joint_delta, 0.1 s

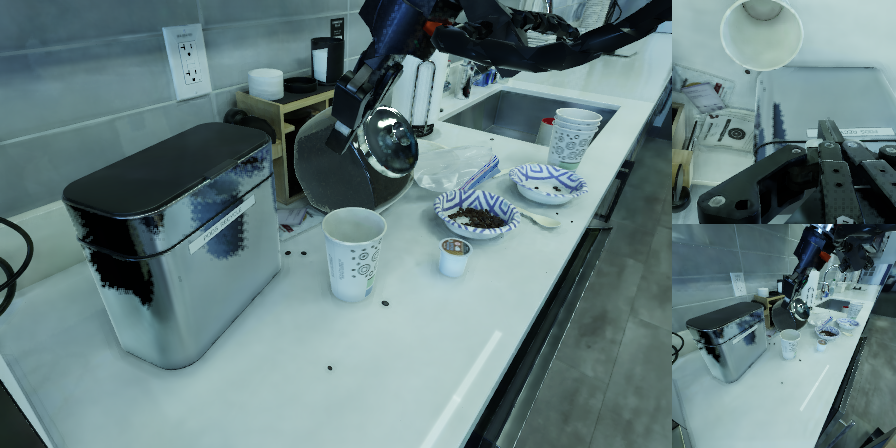R joints 20 -11 19 -136 10 152 -7, 447 376 249, 33 31 -89, -63 77 4, 0. Camera 86 569 408, 74 -39 -54, -46 -89 1

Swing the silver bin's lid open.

R499602528581414548541500
